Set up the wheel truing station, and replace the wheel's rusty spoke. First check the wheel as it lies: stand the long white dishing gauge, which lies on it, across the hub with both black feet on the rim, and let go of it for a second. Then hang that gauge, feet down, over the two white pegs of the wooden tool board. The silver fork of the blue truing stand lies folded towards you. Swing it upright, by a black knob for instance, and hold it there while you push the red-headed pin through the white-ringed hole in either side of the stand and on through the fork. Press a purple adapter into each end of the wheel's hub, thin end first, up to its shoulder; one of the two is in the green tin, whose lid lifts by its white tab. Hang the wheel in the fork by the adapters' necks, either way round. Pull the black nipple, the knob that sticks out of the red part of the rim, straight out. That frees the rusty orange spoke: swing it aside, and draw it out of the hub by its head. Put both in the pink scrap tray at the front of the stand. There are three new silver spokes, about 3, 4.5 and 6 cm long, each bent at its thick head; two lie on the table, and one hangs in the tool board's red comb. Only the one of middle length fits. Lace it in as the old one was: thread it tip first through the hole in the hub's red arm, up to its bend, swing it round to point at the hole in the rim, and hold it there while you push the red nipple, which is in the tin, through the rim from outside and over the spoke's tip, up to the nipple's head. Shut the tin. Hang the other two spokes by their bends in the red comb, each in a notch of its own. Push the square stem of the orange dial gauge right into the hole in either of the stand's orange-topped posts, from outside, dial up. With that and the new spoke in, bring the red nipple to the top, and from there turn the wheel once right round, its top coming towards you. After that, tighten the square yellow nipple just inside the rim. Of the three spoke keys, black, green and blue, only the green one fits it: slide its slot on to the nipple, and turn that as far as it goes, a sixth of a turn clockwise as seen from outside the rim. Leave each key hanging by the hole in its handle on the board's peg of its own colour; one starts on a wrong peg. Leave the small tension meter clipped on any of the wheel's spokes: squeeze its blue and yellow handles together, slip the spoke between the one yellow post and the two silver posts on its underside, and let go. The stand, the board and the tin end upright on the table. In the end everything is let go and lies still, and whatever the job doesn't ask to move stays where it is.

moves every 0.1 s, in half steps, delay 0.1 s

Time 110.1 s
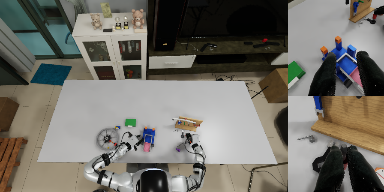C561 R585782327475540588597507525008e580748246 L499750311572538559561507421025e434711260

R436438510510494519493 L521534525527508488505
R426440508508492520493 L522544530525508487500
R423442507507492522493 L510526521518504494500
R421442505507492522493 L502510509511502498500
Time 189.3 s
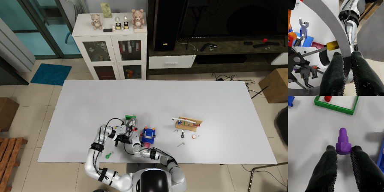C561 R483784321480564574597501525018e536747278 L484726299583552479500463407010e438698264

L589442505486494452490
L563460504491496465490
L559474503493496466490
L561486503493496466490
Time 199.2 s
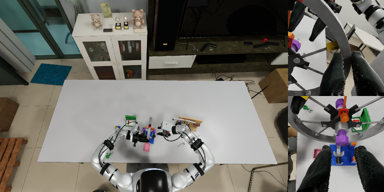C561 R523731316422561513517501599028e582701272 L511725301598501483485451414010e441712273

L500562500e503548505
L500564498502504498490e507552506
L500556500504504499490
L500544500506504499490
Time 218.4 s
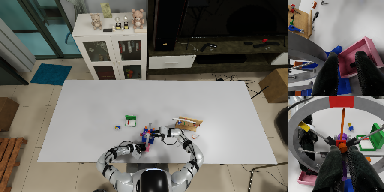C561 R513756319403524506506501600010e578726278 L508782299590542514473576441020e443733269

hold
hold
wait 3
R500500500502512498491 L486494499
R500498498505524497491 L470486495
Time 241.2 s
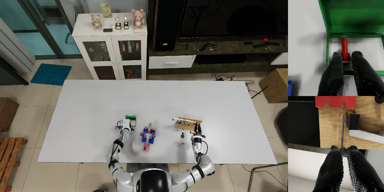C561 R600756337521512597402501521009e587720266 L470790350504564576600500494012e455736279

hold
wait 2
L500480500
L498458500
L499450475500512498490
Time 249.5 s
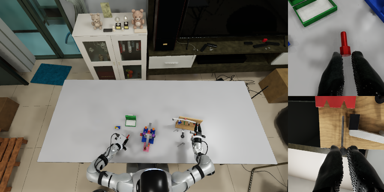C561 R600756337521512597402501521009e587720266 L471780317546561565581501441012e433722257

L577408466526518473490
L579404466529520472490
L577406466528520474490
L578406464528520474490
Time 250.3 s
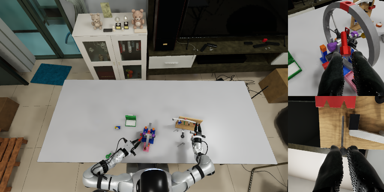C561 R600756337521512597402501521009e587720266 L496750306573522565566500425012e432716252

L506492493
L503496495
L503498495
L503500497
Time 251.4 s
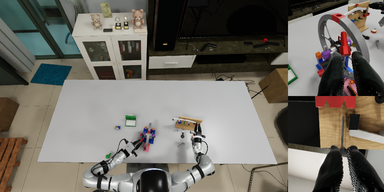C561 R600756337522512597402500522009e587719265 L498747304575518564565500424012e432716252

R453508463485506523491
R445516461482506527491
R442514458479510530491
R432508456476514536491
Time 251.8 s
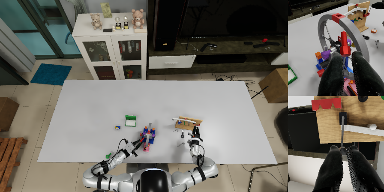C561 R595755330528522593406489531009e589713262 L498747304575518564565500424012e432716252

R429512460473512537491
R430512466473512537491
R433510471475514539491
R434508475475516539491
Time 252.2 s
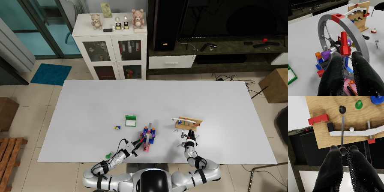C561 R585755324531540586413475543009e589708260 L498747304575518564565500424012e432716252

R435508477475516539491
R435506479473516539491
R435506481473516539491
R432506483475514539491
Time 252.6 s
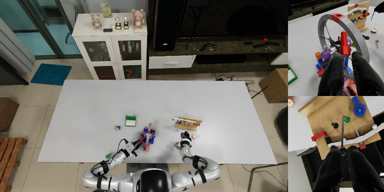C561 R576756321530558576427464557009e589707261 L498747304575518564565500424012e432716252

R433506481475514539491
R435502481475516538491
R434500483477516538491
R434500483477516538491
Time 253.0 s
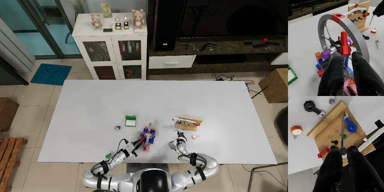C561 R566757318523574563443458570009e587706266 L498747304575518564565500424012e432716252

R436498482477516540491
R434496483477516538491
R434494485479516538491e488518526
R436496486477516538491e486522526
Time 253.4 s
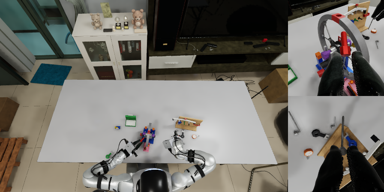C561 R556757315512586549461459582009e584706270 L498747304575518564565500424012e432716252

R439490488481518539491
R439486490481516539491
R439490488479518538491
R438490492479518538491
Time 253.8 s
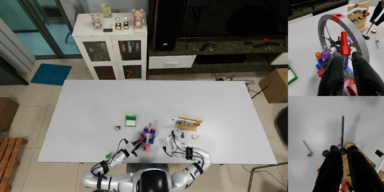C561 R546757312497593536480465591009e582710275 L498747304575518564565500424012e432716252

R438490494479518538491
R441490499481518539491
R442490503481518539491
R448488511482516535491
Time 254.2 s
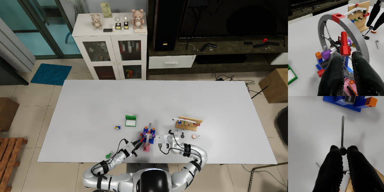C561 R537757310480595524498476597009e579715278 L498747304575518564565500424012e432716252

R453488516485514531491
R462488516488510526491
R468490515491508523491
R474490515494506517491
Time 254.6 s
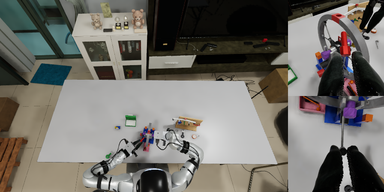C561 R530757312466593516511487598009e576719281 L498747304575518564565500424012e432716252

R475490513495504515491
R475490511497502516491
R475490511497502516491
R475490511497502516491
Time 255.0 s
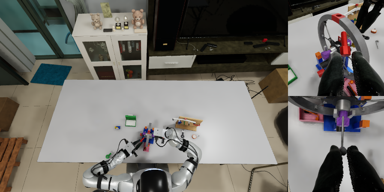C561 R528757315460591514517493598009e574721282 L498747304575518564565500424012e432716252

R480488508498500510491
R485490505501498506491
R489490502503496505491
R488492499503494503491
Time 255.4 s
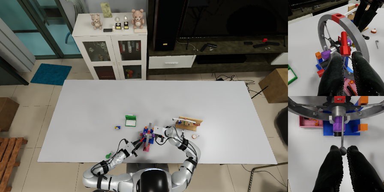C561 R526757316457589513520496598009e573722283 L498747304575518564565500424012e432716252

R490490500503494503491
R490490500503496503491
R492492500
R494494501
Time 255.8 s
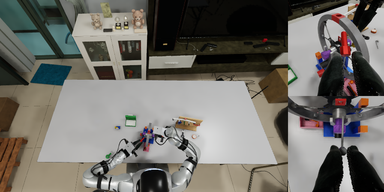C561 R526756316456589513519495598009e573722283 L498747304575518564565500424012e432716252

R496498499
hold
hold
hold
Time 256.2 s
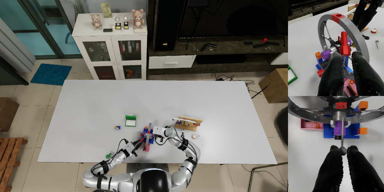C561 R525756316455588513518495598009e573722283 L498747304575518564565500424012e432716252

hold
R494500499504498501491
R488500497507494504491
R484500498505496503491
R485498503
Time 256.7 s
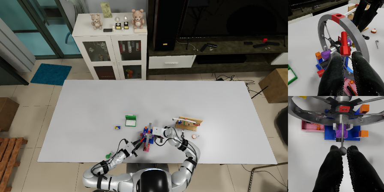C561 R524756315454588513516493598009e573723283 L498747304575518564565500424012e432716252

R481498504503500507491
R480500508504500511491
R472500508505500515491
R467496509506498518491
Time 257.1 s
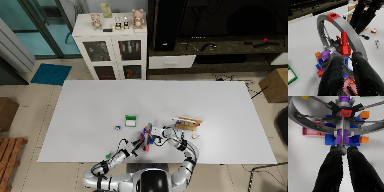C561 R521756316450586514517494598009e572725283 L498747304575518564565500424012e432716252

R472494508506498520491
R474492506507496522491
R476490507507496522491
R474488506509494523491
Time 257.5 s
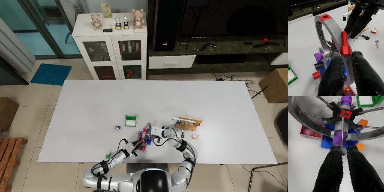C561 R517756316442580516518494598009e571729282 L498747304575518564565500424012e432716252

R478488505509496516491
R487490503505498513491
R489490502505498515491
R489492502506496520491
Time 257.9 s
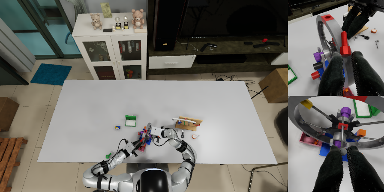C561 R514755317434573517517493598009e571733281 L498747304575518564565500424012e432716252

R489490502507496522491
R487488501507496522491
R487486501507496522491
R489486502507496516491
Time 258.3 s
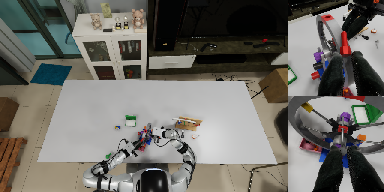C561 R513755317426565518518493598009e572737278 L498747304575518564565500424012e432716252

R491488502506496510491
R494488501505496505491
R496490499
R496492499
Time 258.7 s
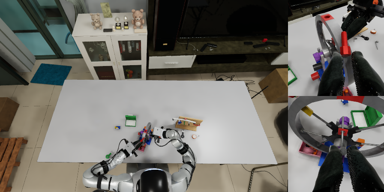C561 R512755317423561518518493598009e572738276 L498747304575517564565500424012e432716252

R496492499
R496492499
R498494500
R498496500
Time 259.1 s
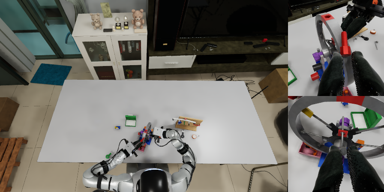C561 R512754318422560519517492598009e572738276 L498747304575517564565500424012e432716252

hold
hold
hold
R500502500 L485500503
R500508500502500502491 L474498505
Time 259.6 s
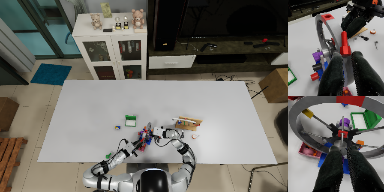C561 R512754318422560519517492598009e572738276 L498747304575517563564500423012e432716251

R502512500503500505491 L467498509500512502490
R502516498501500504491 L470498514500520500490
R504516501 L479496514502518498490
R504514501497506497491 L482496515502516498490
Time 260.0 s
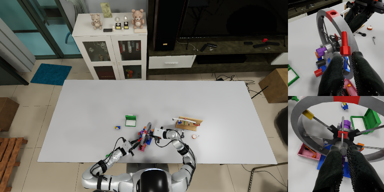C561 R511754317419556519515489598009e573739275 L493748305579520558559500419012e431714251

R504516501493510492491 L492488508505522495490
R504516499492512490491 L491486512505522495490
R504516499492510490491 L494486509505516495490
R505516497493514486491 L499484506505510495490
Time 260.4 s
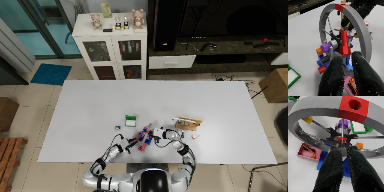C561 R511754317421558521518489598009e572739275 L491750307584521549551500414012e432715252

R503516497491516484491 L502484502507506495490
R503516495488518479492 L503482503507504495490
R505516495488520479491 L504482501507502495490
R506516493488522479491 L506482501505502495490
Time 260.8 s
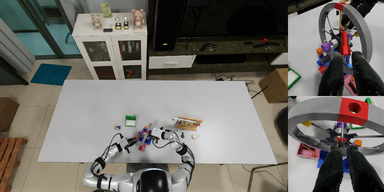C561 R511753317427564525524489596009e570738278 L490750308585521548549500413012e432715252

R508518493488522479491 L504486501505502497490
R507518495487520477491 L502490500
R509518496487522477491 L502496500
R509520496490516481491 L500498500
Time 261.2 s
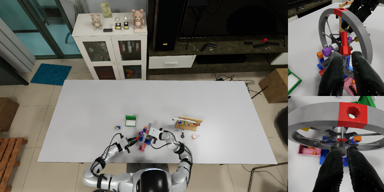C561 R510752317436571531533489594009e566735282 L490748308586518547548501412012e432715252

R510524490488508489492
R512522494492506492491
R513518499493506492491
R510516500495506495491
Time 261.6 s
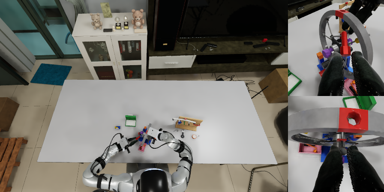C561 R510753316440574531535490593009e566732284 L491748308586518547548501412012e432715252

R510516500495504495491
R508514502497504495491
R506512499497502495491
R504506501
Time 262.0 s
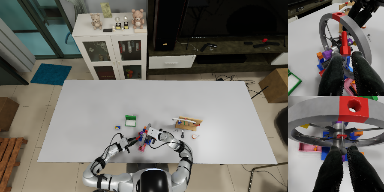C561 R511754316442576530536491593009e566732284 L491748308586518547548501412012e432715252

R504504501
hold
hold
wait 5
R494498501498502502491
